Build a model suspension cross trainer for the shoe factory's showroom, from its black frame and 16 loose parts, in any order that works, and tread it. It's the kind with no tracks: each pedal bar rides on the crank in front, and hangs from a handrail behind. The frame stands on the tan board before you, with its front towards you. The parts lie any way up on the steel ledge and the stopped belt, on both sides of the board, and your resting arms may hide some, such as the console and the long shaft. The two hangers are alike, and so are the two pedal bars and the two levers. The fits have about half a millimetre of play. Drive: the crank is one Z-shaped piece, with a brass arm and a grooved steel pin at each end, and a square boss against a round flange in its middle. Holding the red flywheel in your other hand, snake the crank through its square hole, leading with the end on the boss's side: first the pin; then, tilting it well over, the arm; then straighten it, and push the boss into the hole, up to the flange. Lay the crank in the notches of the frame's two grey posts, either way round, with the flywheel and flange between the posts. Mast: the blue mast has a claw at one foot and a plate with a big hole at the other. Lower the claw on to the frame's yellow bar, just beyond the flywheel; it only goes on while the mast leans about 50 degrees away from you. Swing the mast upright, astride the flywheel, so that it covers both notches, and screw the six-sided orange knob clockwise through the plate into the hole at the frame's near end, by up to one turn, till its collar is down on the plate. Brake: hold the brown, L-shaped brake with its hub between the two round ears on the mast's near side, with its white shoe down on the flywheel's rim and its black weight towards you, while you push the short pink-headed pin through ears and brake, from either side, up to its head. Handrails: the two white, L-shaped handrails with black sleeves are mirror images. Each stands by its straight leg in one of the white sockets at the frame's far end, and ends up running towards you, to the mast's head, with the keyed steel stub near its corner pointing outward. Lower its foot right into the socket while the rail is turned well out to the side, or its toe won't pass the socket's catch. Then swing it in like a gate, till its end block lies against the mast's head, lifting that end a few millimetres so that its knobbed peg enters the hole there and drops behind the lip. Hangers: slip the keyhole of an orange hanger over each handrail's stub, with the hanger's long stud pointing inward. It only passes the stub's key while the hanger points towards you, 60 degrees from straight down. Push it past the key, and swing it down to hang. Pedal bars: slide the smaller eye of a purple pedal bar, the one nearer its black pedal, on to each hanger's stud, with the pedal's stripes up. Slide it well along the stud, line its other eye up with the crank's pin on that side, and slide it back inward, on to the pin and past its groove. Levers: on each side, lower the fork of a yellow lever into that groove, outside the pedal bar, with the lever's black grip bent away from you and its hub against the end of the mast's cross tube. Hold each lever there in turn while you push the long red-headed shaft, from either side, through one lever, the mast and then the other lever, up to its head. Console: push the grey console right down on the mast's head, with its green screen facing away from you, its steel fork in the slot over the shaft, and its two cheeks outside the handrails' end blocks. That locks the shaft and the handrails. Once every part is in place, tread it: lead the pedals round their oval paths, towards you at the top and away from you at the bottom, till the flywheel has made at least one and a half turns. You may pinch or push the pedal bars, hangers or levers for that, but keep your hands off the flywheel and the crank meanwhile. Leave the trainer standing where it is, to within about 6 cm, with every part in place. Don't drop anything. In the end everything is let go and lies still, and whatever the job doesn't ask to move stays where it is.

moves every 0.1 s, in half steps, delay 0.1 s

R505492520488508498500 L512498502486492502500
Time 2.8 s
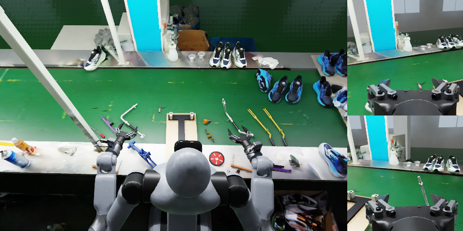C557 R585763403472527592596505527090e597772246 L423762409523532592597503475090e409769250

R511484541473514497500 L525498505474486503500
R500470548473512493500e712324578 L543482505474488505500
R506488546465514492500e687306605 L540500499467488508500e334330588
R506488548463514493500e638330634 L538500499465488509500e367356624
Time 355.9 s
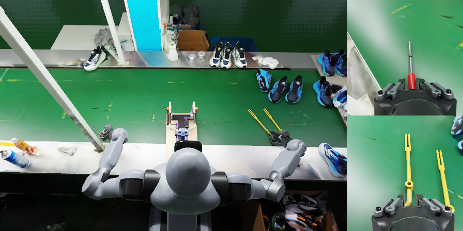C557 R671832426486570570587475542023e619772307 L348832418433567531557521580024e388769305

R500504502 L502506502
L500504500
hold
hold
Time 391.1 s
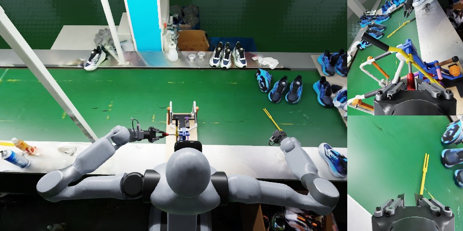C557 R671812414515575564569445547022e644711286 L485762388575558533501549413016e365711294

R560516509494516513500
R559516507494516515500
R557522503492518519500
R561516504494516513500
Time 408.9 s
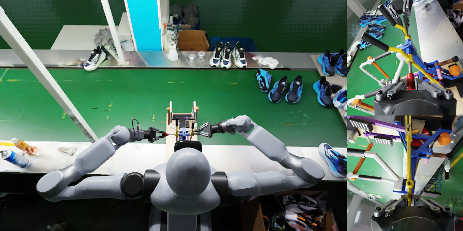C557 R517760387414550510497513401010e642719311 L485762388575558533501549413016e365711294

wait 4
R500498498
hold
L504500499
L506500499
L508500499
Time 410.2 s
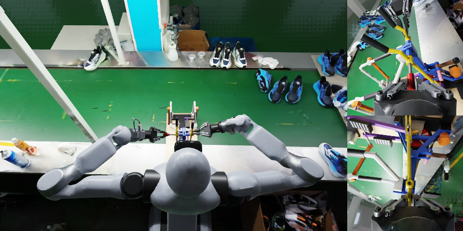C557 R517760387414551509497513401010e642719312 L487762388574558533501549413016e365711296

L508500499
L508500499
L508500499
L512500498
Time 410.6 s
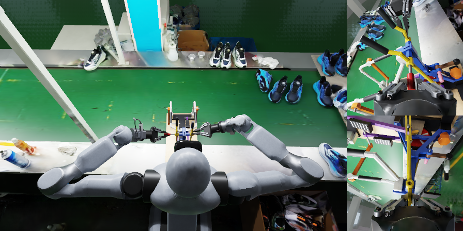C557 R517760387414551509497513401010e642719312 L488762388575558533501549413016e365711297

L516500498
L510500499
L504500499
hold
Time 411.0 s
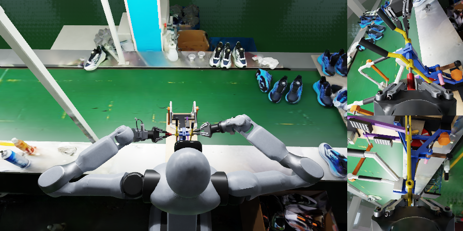C557 R517760387414551509497513401010e642719312 L490762388574558533501549413016e365710299

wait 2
L506500499
L510500499
L510500499
L510500501
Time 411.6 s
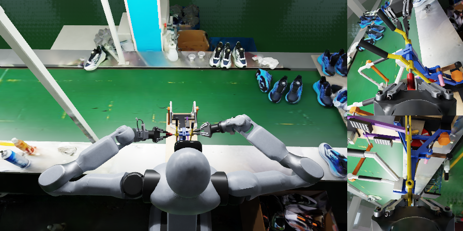C557 R517760387414551509497513401010e642719312 L491762388575558533501549413016e365710300

L512500500
L512500500
L510498501
L508498499
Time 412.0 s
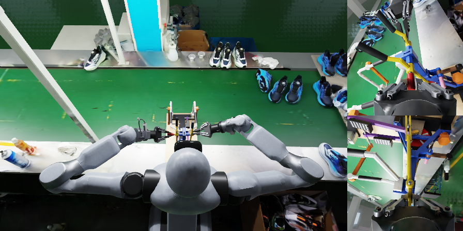C557 R517760387414551509497513401010e642719312 L493762388575558533501549413016e365710302

L508500499
L510500501
L506498499
L504498499
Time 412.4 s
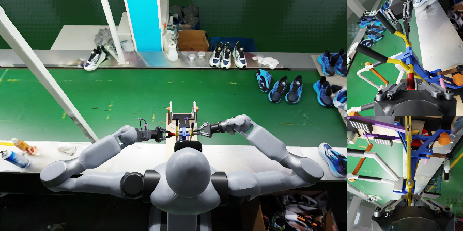C557 R517760387414551509497513401010e642719312 L495762388574558533501549413016e365710304

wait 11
R500498500500500500514
R500498500500500500513
R500500500500500500511
hold
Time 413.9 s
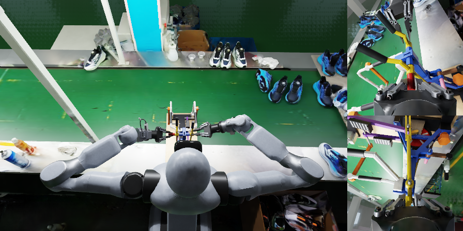C557 R517760387414551509497513401020e642719312 L495762388574558533501549413016e365710304

hold
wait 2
R510494501 L504498499
R520488499 L506498499
R519488504 L506498499
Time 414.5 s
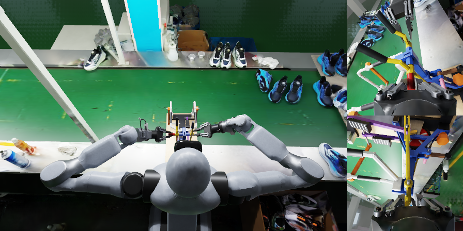C557 R517760386414551509497512401022e642719311 L495762388574558533501549413016e365710304

R517490506 L504498499
R516490502 L504498499
R519490504 L504498499
R517490504 L504498499
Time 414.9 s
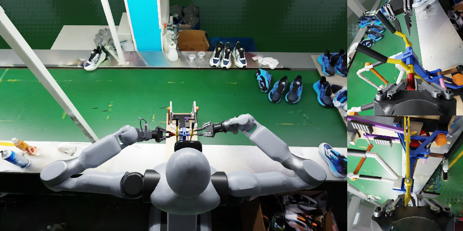C557 R521758386414551509497512401022e643717309 L495762388574558533501549413016e365710305

R517490504 L504498499
R517490504 L504498499
R517492504 L504498499
R511494505 L504498499
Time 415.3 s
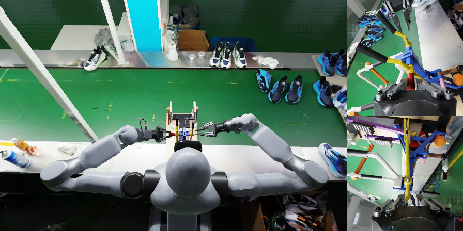C557 R523756386414551509497512401022e643716307 L495762388574558533501549413016e365710305

R505496505 L504498499
R502498504 L504498499
R502498504 L504498499
R502498504 L504498499
R502498504 L504498499
R502498504 L504498499
L504498499
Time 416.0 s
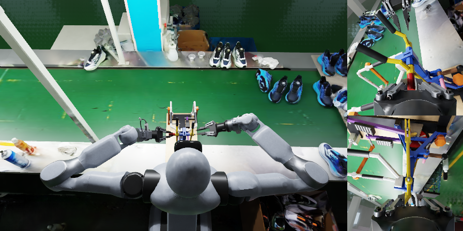C557 R524756386414551509497513401022e643716306 L495762388574558533501549413016e365710305

L504498499
L504498499
L504498499
L504498499
L504498499
R528512500497500490540 L504498499
R557524501492498481540 L504498499
R569528505491500477540 L504498499
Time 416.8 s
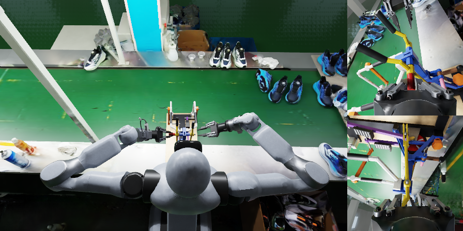C557 R528758386417555507498510401043e643716306 L495762388574558533501549413016e365710305

R541516507496500486528 L504498499
R541516507496500486516 L504498499
R557526503494498481507
R566530508493500479500
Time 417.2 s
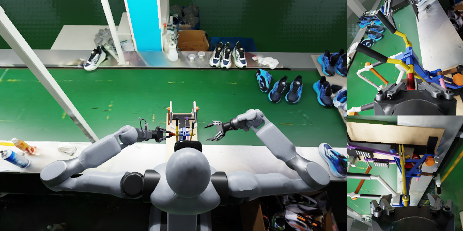C557 R539762386425566503500506400079e643715306 L495762388574558533501549413016e365710305

R539518507494500487500 L504498499
R539520505494500487500
R555530505492498481500
R564534510491498479500
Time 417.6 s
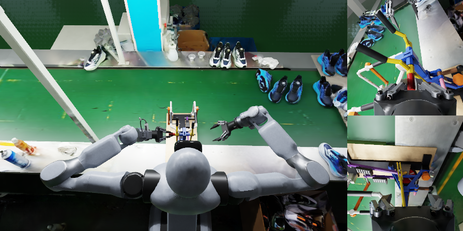C557 R550767386433575499501501400080e643715307 L495762388574558533501549413016e365710305

R537520509496500486500
R539522507494500487500
R555532505492498481500
R564536510491500479500
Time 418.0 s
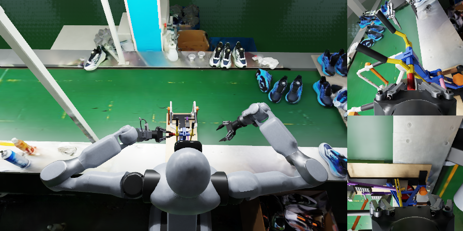C557 R561773388443582495502495400080e643715310 L495762388574558533501549413016e365710305

R537522507495500489500
R537522507494500487500
R555532507492498481500
R562534510491498479500
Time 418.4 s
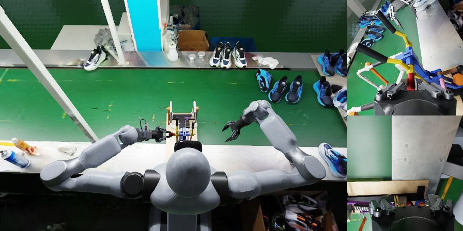C557 R572778389454588490502490401080e642715314 L495762388574558533501549413016e365710305

R539522507494498487500
R541522507494498487500
R555532507492498481500
R566538510491500477500 L504498499
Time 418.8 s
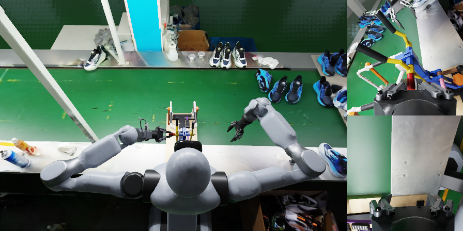C557 R582783390464592485502485401080e641710318 L495762388574558533501549413016e365710305

R543524507494500487500
R543522505494498487500
R557530507492498481500e487466528
R567536508491498477500
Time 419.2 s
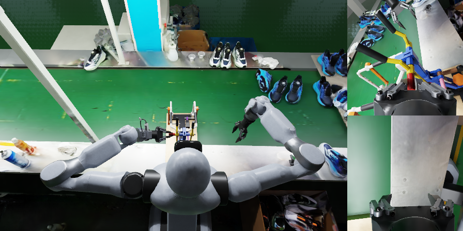C557 R593789392476595480500480402080e640704322 L495762388574558533501549413016e365710305

R545524506496500484500
R543522503494500485500
R557528505492498481500e482470535
R567534506491498477500e479470539
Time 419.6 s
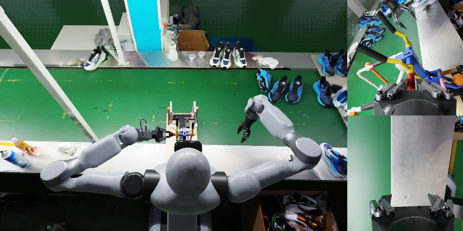C557 R603794393488596476498475403080e637700327 L495762388574558533501549413016e365710305

R545520504494500485500
R545520502494498485500
R561526502492498481500
R568534499489498477500e471474544
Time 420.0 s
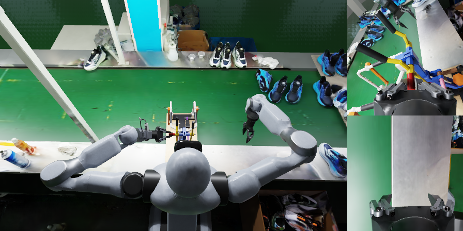C557 R614798394500596471496471404080e634696334 L495762388574558533501549413016e365710305

R546524498492500485500e474468534
R548518498494498483500
R564522500493498479500
R570530497489498477500
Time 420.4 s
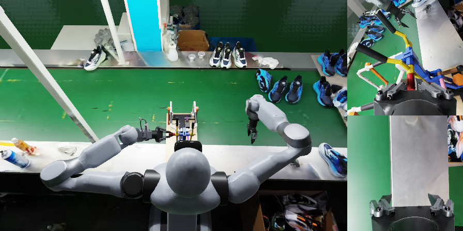C557 R624802394511594466493467406080e630692340 L495762388574558533501549413016e365710305

R544520496492500487500e468480536
R545518492494498485500e465474539
R570516493493496477500
R575522488489498475500
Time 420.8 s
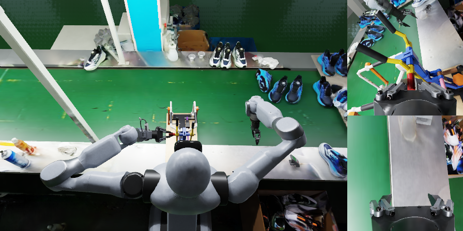C557 R637807393525589461489463408080e623690348 L495762388574558533501549413016e365710305

R575522486489498475500e461506545
R573520485489498475500e456502548
R576516482489498475500
R574514479489498475500
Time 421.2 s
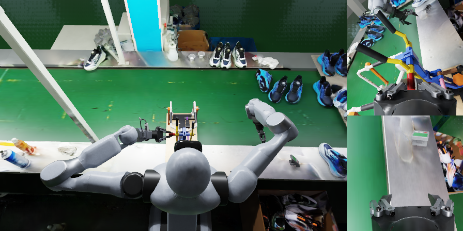C557 R649810392538582456484459410080e617690356 L495762388574558533501549413016e365710305

R574512477489498475500e464518537
R572510477489498475500e459518540
R575502472489496475500
R572502467491498475500
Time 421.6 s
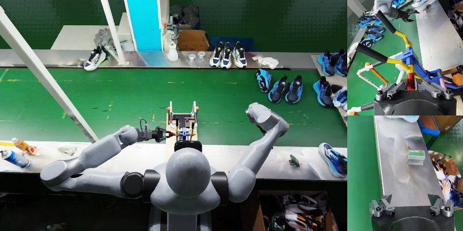C557 R666812387553569451477456413080e610695363 L495762388574558533501549413016e365710305

R567502469491498477500e469524528
R544504480492498487500e463516529
R540494483492498487500
R538494481494498487500
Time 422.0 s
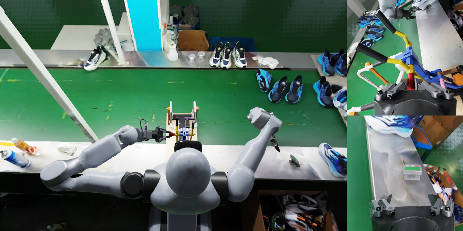C557 R677812382562559448472454416080e605699367 L495762388574558533501549413016e365710305

R534498480495498489500
R526500485495498491500e483512512
R523500489497498492500e483510512
R519498492497498494500
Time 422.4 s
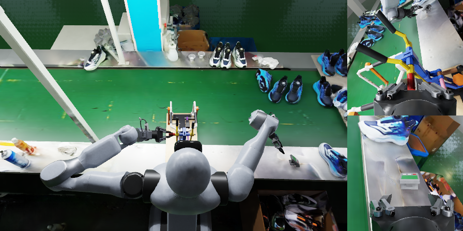C557 R683811378566553446469454417080e604702369 L495762388574558533501549413016e365710305

R517498490497498494500
R515500490
R515500490498498496500
R515500490495500495500
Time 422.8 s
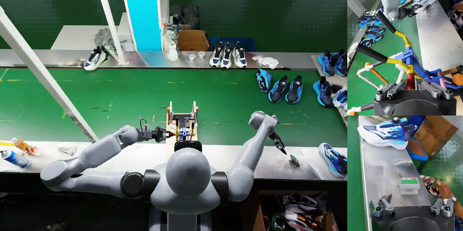C557 R685810377568550446468455417080e603703369 L495762388574558533501549413016e365710305

R511502491
R506502497
hold
hold
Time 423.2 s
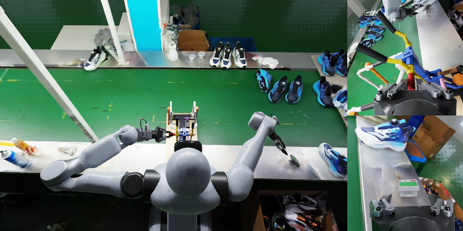C557 R687810376569548445467454418080e603705369 L495762388574558533501549413016e365710305

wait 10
R522514483
R542528466
R540524465
R531520472
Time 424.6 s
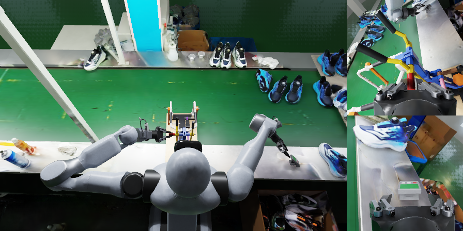C557 R692814372569548445467453418080e605707368 L495762388574558533501549413016e365710305

R529522478
R525518477
R516512486
R510506497
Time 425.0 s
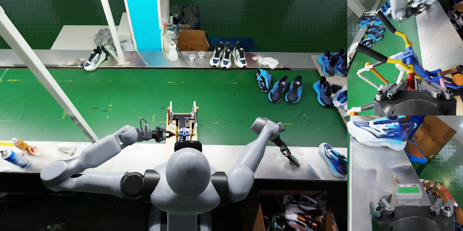C557 R697817368569547445467453418080e608711367 L495762388574558533501549413016e365710305

R505504495
hold
hold
R500502500500500500460
